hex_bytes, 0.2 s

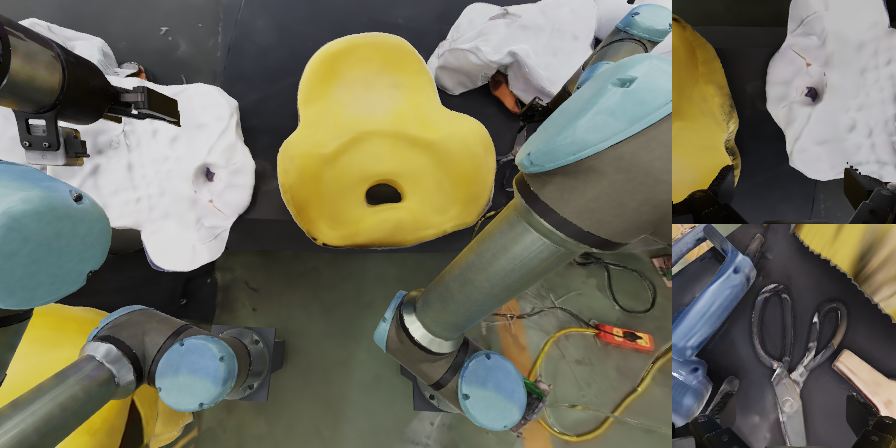R 538 646 503, 0 100 0, -84 0 54, 88. L -299 344 316, 1 88 47, -100 -1 5, 88. Camera 750, -2 93 37, 100 2 0

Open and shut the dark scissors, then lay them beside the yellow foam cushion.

85C80085380080080074E800800800800800800000
